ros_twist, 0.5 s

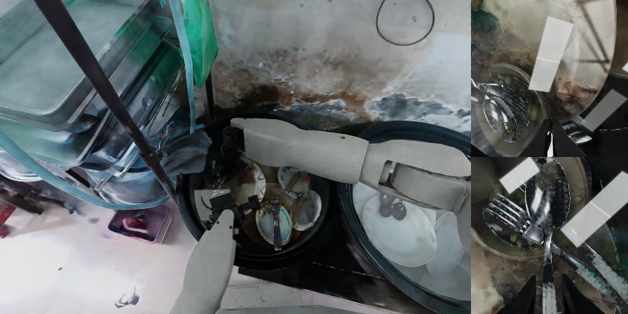R 505 77 775, -18 18 -97, 69 72 1, 23. L 391 86 771, 38 7 -92, -88 -28 -39, 4. Base. Head -3 60. Camera 166 58 1511, 49 -2 -87, -3 -100 0

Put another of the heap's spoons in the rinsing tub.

right_twist: {linear: {x: -0.005, y: 0.003, z: -0.018}, angular: {x: 0.00, y: 0.00, z: 0.00}}
right_gripper: {position: 0.022}
left_twist: {linear: {x: 0.000, y: 0.000, z: 0.000}, angular: {x: 0.00, y: 0.00, z: 0.00}}
left_gripper: {position: 0.002}
cmd_vel: {linear: {x: 0.000, y: 0.000}, angular: {z: 0.000}}
head: {pan: 0.00, tilt: 0.00}
